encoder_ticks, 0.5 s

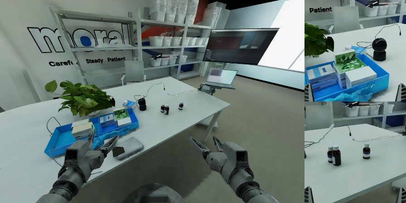R joints -127 3 8 -163 5 -16 6, 351 -252 219, 94 2 -34, 1 -100 -1, 119. L joints 127 -3 -9 -164 -4 16 -6, 354 265 232, 95 1 -33, 0 -100 -3, 119. Base. Camera 49 24 657, 83 -1 -55, 0 -100 1
602,2087,2134,196,2107,1871,2122,119,3490,2009,1946,184,1999,2228,1982,119,0,0,2048

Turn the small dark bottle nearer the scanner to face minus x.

602,2086,2134,196,2107,1870,2122,119,3490,2009,1946,184,1999,2228,1982,119,22,-12,2070
